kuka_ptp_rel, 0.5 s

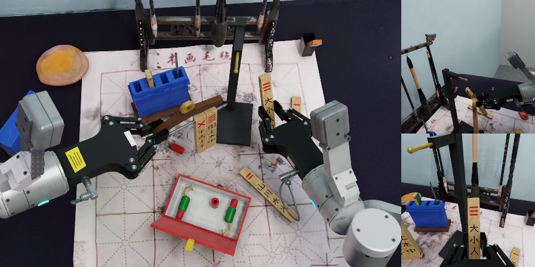R joints 48 51 -88 -112 63 -9 -44, 498 -84 144, 90 35 -26, 36 -93 -3, 18. L joints -99 71 125 -114 -76 -13 -18, 427 92 244, 43 -87 -23, -90 -45 -1, 8. Camera 164 52 808, 41 -3 -91, -6 -100 0

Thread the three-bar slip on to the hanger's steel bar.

R: PTP_REL {A1 -4.07, A2 -4.03, A3 -3.03, A4 3.74, A5 -17.27, A6 -10.83, A7 -2.54}
R: GRIP(0.0)
L: GRIP(0.0)
